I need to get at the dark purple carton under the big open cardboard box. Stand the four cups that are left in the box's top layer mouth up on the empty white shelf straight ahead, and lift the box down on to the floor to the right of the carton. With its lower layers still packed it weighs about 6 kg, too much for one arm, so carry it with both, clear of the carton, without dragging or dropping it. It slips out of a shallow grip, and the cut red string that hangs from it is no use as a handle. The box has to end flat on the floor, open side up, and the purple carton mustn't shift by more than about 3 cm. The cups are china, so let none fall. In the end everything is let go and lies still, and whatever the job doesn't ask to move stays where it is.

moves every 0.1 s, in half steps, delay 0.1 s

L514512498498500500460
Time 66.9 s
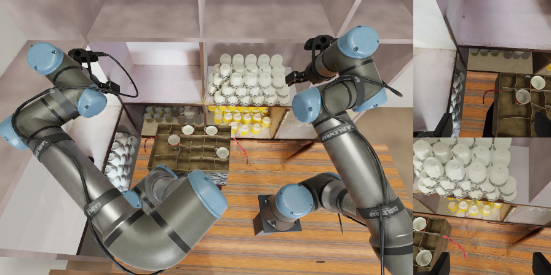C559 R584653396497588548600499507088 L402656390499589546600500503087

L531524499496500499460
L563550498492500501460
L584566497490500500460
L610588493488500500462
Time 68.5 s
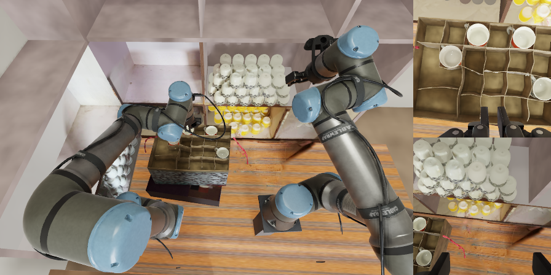C559 R584653396497588548600499507088 L476716386499599517600500504013

L624602496484500499500
L616610498484500499500
L609616499484500499500
L593630503488500498500
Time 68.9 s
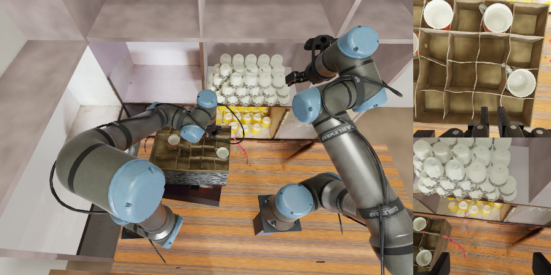C559 R584653396497588548600499507088 L498735385499600507600500503013

L582636505492500499500
L558634507
L545622509496500499500
L527590508
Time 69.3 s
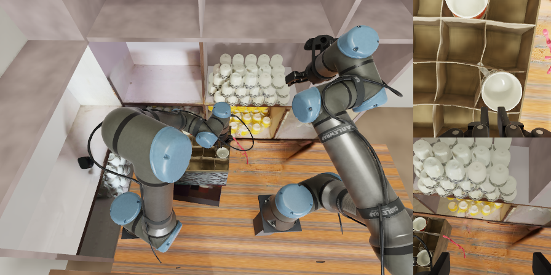C559 R584653396497588548600499507088 L512759386500600502600500503013

L517564507496500499500
L508530503
L504514503
hold
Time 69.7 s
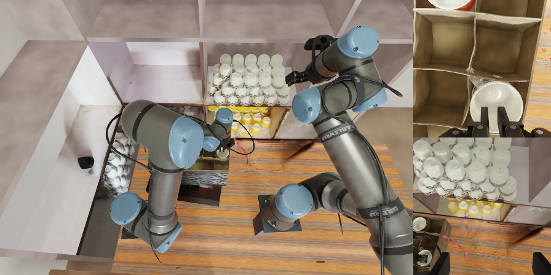C559 R584653396497588548600499507088 L514770386500600500600500503013

hold
L504512501
L506522501
L508542499
L508554499
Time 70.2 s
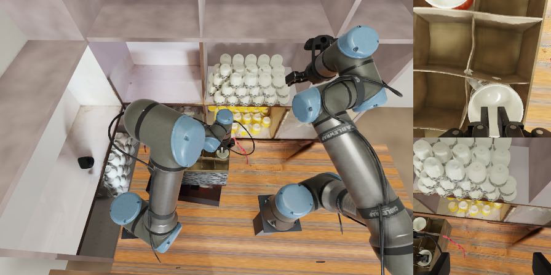C559 R584653396497588548600499507088 L515773387500600500600500503013

L506550499
L502538500
L502518500502500502536
L500510500502500502536
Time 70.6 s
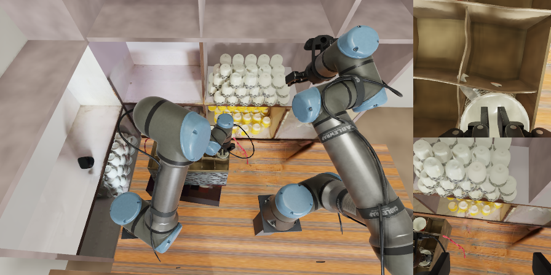C559 R584653396497588548600499507088 L516781387500600500600500503014

L500500500500498500535
L500500500500498500521
L500500498500500500518
L500500498500500500518
